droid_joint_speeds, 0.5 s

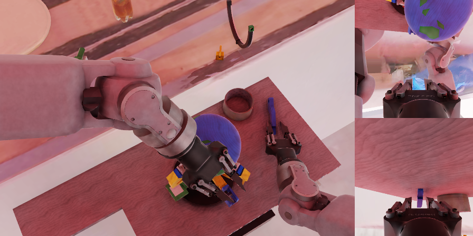R joints -6 49 -82 90 -98 -19 -41, 616 -161 -82, 88 17 -44, -19 98 -1, 32. L joints -59 -45 99 -119 122 -1 -42, 307 -43 206, -15 -64 -75, 79 -54 30, 27. Camera 99 29 882, 45 8 -89, 18 -98 0

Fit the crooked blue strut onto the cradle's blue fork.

[-0.01, 0.05, 0.01, -0.08, 0.02, 0.00, 0.03, 0.73, 0.00, 0.00, 0.00, 0.00, 0.00, 0.00, 0.00, 0.73]
